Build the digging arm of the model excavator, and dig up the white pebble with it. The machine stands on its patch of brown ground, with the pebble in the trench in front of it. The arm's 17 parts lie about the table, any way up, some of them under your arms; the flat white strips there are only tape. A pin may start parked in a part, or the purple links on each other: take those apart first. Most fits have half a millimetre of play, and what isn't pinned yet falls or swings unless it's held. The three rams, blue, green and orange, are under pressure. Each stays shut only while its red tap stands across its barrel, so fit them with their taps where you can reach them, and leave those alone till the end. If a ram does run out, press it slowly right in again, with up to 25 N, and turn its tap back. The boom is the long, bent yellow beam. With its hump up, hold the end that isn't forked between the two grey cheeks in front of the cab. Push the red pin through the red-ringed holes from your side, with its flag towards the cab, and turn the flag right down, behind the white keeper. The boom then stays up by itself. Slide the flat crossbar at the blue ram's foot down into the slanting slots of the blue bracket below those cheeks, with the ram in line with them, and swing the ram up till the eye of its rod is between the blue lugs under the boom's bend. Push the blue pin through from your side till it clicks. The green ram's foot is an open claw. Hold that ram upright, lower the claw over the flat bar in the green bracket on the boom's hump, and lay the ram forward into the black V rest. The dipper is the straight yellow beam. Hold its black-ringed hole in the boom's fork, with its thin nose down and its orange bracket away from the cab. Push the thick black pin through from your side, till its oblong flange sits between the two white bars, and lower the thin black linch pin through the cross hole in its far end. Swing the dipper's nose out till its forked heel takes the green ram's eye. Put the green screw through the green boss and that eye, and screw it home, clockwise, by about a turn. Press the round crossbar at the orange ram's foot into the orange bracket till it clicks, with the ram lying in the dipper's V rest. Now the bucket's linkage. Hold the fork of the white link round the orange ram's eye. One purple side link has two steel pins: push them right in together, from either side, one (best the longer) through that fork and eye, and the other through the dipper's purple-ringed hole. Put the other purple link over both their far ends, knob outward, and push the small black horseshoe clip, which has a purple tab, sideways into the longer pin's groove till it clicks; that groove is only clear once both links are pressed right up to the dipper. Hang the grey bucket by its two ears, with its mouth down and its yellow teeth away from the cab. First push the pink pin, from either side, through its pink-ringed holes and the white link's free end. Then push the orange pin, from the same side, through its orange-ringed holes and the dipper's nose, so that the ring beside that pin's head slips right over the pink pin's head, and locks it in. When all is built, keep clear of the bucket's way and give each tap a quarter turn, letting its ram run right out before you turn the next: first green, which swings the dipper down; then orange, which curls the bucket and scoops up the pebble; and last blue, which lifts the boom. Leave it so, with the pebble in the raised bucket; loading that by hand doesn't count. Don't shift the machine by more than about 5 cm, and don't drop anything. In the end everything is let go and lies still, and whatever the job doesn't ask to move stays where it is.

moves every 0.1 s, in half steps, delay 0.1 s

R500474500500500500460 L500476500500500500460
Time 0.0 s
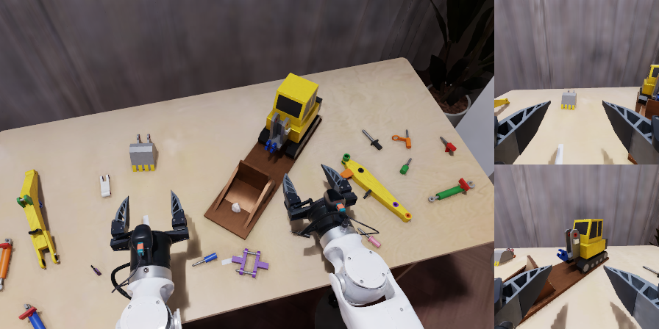C558 R528683357468511594595506532086e569657222 L448675338485510598599499515085e470657197

R500448500500500500460 L500452500500500500460
R496430507507492496460 L482452500496494499467
R491428512514486493478 L466468498490488498486
R493442513512488493491 L466476498492488498495
R514450520508492494500 L463478491494490499500
